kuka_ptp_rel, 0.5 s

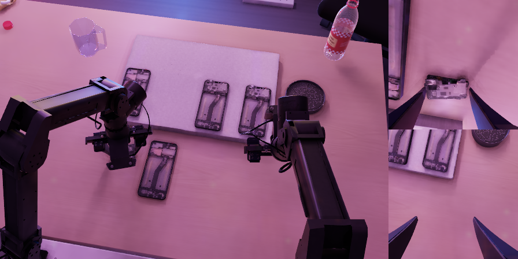R joints 11 80 65 -48 1 0, 328 -242 129, 39 8 -92, 18 -98 -1, 86. L joints -23 112 80 -56 -1 137, 331 158 17, -1 0 -100, -33 95 1, 65. Camera -227 -137 1066, 53 9 -84, 17 -99 0

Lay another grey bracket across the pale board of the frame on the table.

R: GRIP(87.5)
L: PTP_REL {A1 -0.01, A2 -1.43, A3 3.50, A4 -4.88, A5 0.02, A6 0.07}
L: GRIP(55.1)
